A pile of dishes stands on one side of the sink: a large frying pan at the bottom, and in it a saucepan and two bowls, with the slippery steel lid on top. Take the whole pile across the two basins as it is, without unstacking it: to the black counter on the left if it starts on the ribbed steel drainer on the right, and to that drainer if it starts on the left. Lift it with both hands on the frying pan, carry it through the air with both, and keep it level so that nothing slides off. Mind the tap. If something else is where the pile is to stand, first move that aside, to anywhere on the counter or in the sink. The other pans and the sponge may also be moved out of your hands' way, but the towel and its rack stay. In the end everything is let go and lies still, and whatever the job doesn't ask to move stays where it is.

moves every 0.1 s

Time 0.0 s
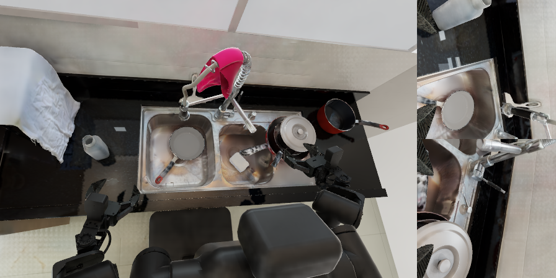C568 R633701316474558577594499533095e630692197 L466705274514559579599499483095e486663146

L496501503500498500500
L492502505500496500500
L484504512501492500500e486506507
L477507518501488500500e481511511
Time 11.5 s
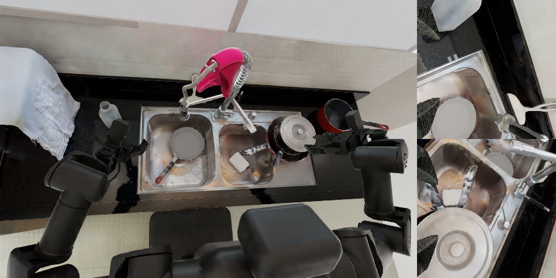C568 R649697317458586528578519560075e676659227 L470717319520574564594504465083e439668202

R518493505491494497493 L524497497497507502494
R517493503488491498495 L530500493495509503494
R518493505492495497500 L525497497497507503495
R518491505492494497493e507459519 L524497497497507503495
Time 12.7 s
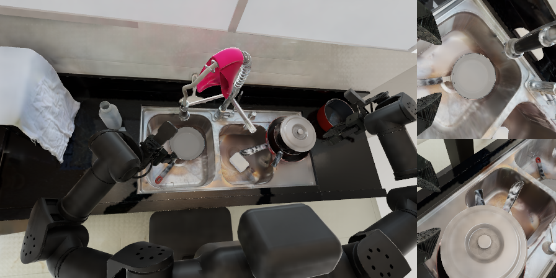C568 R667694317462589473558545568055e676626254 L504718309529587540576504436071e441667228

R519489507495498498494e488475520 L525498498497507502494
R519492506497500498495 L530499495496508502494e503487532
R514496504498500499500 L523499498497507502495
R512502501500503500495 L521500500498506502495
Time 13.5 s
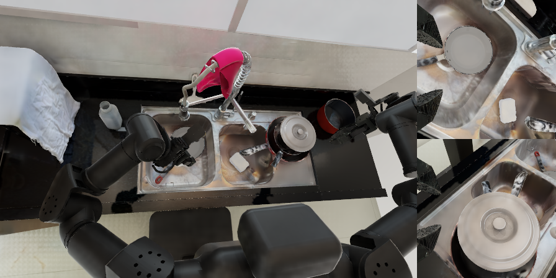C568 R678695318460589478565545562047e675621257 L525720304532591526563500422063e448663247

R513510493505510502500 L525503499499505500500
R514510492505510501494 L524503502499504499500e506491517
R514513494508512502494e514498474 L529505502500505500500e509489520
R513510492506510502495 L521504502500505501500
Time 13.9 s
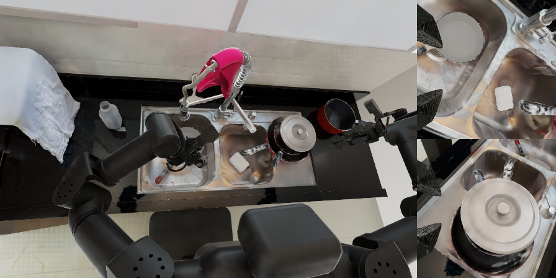C568 R684700316455589493573541555042e680621247 L537721303535591522557498418063e454662254

R514509493506510501495 L523504504501504499500
R513512496508513502500 L529506506502503498500
R513510492505510501500 L525505502501503498500e507492512
R514511491505510501500 L524507502500503498500e505489513
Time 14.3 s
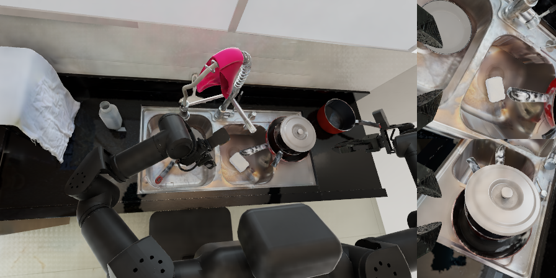C568 R688704314454589509580537547038e684622238 L548724304539590522553498415063e459663258

R513513495508513502500 L525508508502503499500
R515511491505510501500 L523506505502503499500
R513511492505509502494 L524506503502503498500
R512514496507512502494 L529507507502503497500e512496512
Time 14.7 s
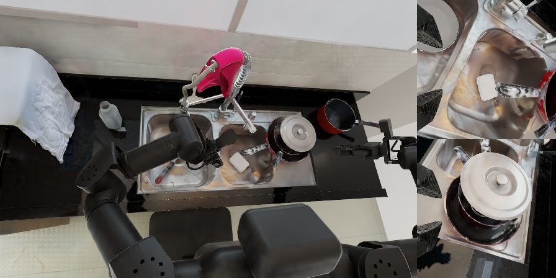C568 R693709314455586525586534538036e686622230 L559726306543588522549498413063e464663262

R513513492504510501495 L525506503501503498500e509493512
R510513497504508501495 L521507506502503499500
R508516505506510501500 L529508508502504498500
R508515500503508501500 L524506504501503498500
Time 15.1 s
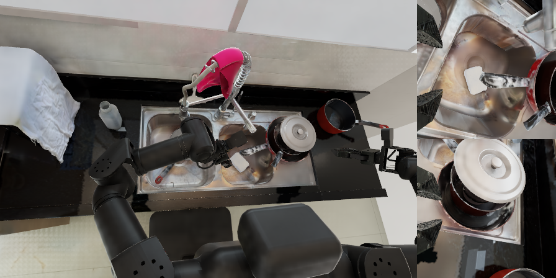C568 R696713314458583537590533529031e687623225 L569729307546586522545498411063e469662265

R506516505502506501500 L523505505502502498500
R504519516504507501500 L528508508503503498500
R502516510502505500500 L523506503501503498500
R500518513501504500500 L520506505501503498500
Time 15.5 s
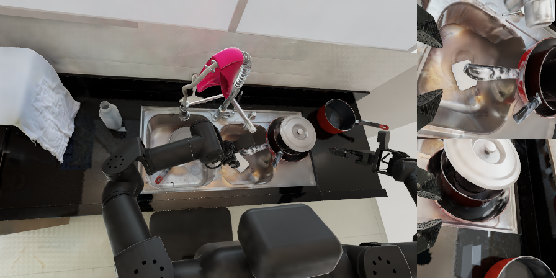C568 R698719318460580544592533523030e686624227 L579732307550584521541498409063e475664267

R497520524502504501500 L525506511502503498500
R496519517501502500500 L521505506
R497519518501502499500 L517504506502502499500
R498521523501504500500 L518505508502502498500
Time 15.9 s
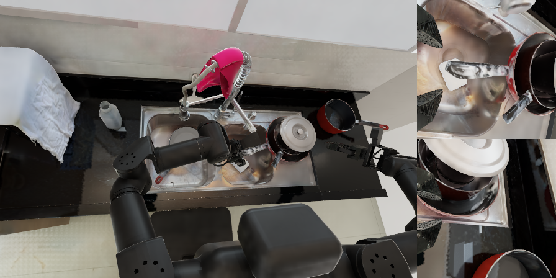C568 R698726329463578551593533518030e684627236 L589734310554582521538499407063e482664269

R495519519500503500500 L516504506
R496518516500502500500 L512503506501501499500
R498516516501502500500 L511502507502502499500
R497515513501502500500 L509503505
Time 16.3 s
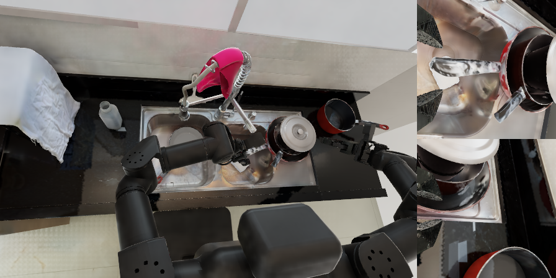C568 R697732337464576554593533515030e681631245 L595735312556580521535499407063e486664270

R497511508 L506501504
R499509506 L505500504
R498508508500501500500 L504500505501501499500
R498507507e496510504 L504501505
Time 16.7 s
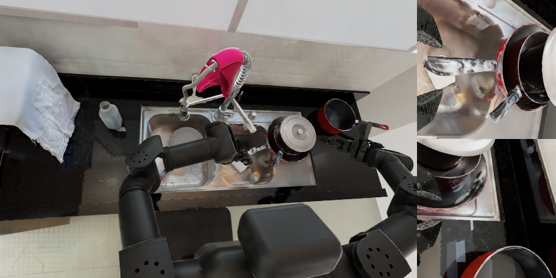C568 R697735340465576555593533514030e679634249 L597736312557580520534499406063e488664271

R498506505e497509502 L501501505
R499506504501501500500 L502500504
R498506501 L502499503
R499504503 L502500503
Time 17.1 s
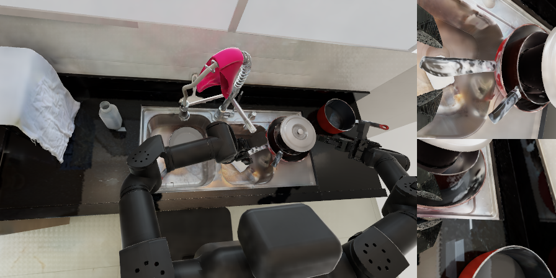C568 R697737341466576555594532513030e677637250 L598736313557580520534499406063e489664271

R499503505500501501500 L501500504
R498503505 L502500504
R498503502 L501500503
R498502501 L500500502
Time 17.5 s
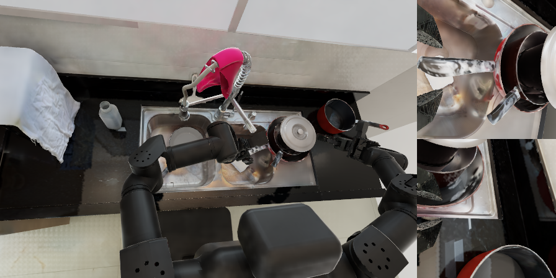C568 R696738343466576556594533513030e676638251 L599736313557580520534499406063e490664271

L499500502
L499499502
L499499502
L499500502
hold
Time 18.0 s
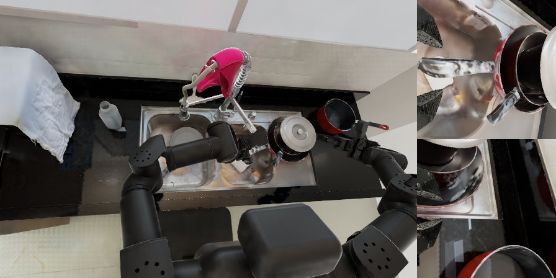C568 R696738343466576556594533513030e676638251 L599736314557580521534500406063e490664271

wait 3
R499501500 L500502501
R498503500 L501504502
R496507500501500500495 L503510502
R494511500501500500495 L505513501
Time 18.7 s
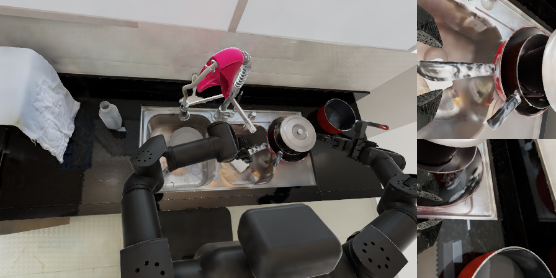C568 R695739343466575557594533513028e676639252 L599738316557580521535500406063e491664271

R493515498499500500494 L505517500
R492515499 L505519500
R494514499500500499495 L506519499
R494514498 L506518498
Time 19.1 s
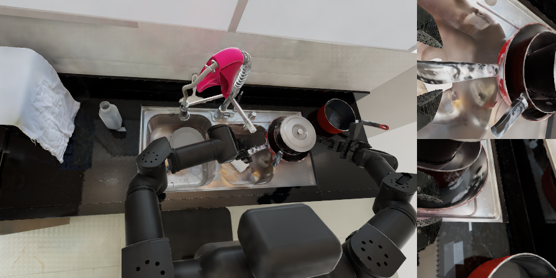C568 R693744343466575557594533513022e674642252 L601745317557580521535501406063e494666270

R494514497500500500491 L506516498
R494513498500500500492 L505514498
R497509498499500500493 L504510498
R498506499 L503508498
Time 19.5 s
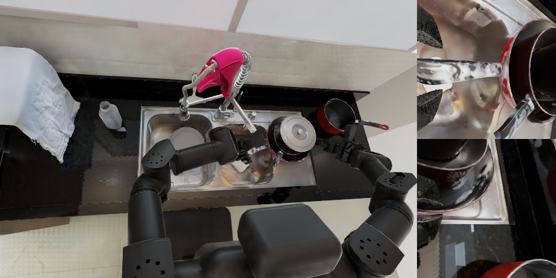C568 R690749343466575556594533513014e673644253 L603749317557580521535500406063e497667270

R499503500500500500485 L502504498500500499460
R499501499500500500486 L501502497500500499460
R500500499500500500493 L500502497500500500460
L499502499500500501465
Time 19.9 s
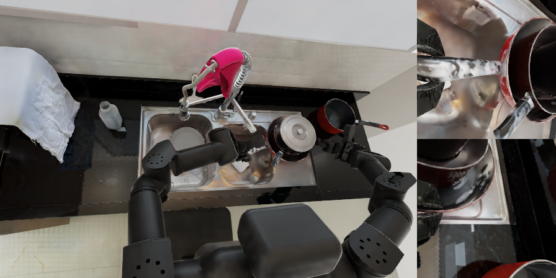C568 R690749343466575556594533513004e673645253 L604750316557579521534500406036e497668269

L499502499500500501465
L499502499500500500465
R500498500 L499500499
R500497500 L500499500
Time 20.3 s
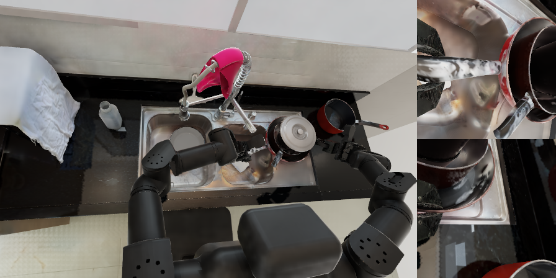C568 R690749343466575556594533513004e673644253 L603750316557579521534500406036e497668269

R500493500 L502495500
R500490501 L503491501
R501483503 L504484502
R501477506 L506478504
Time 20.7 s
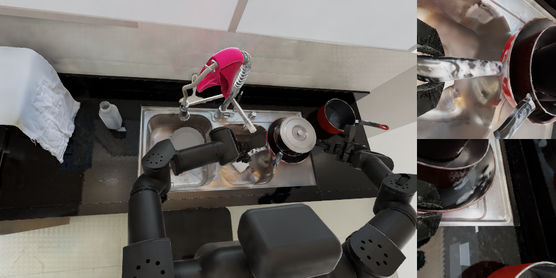C568 R690747340466577554594533512004e675641251 L603748315556581520534499406036e497667270

R501473508 L506474506
R500473509503500501496 L505474506
R500477509 L505478506
R500480510503500501496 L505481507
